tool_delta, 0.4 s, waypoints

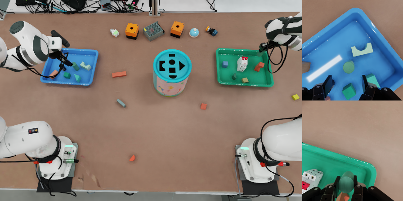R 659 920 678, -5 98 21, 97 0 23, 30. L -519 916 607, 14 98 15, 74 0 -67, 62. Camera 1024, -2 93 36, 100 2 0

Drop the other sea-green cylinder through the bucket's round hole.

R499500502500500500471 L507501559498501510499
